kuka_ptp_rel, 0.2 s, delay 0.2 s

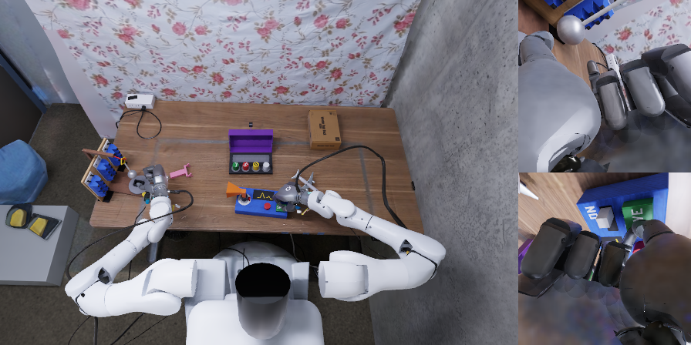R joints -36 -78 -53 -133 -32 -1 20, 384 -103 63, 0 -1 -100, -85 -52 0, 0, tips -48 -160 222, -50 -164 224, -21 -142 134, -1 -145 130, 17 -145 120. L joints 77 66 16 -116 117 14 -40, 489 496 125, 27 96 -9, 96 -25 15, 53, tips -82 136 217, -82 202 217, -35 150 115, -16 152 116, 7 158 113. Camera -142 16 1306, 49 -2 -87, 0 -100 2

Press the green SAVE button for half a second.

R: PTP_REL {A1 -2.56, A2 1.15, A3 2.39, A4 1.02, A5 -1.01, A6 0.78, A7 0.26}
L: GRIP(56.0)
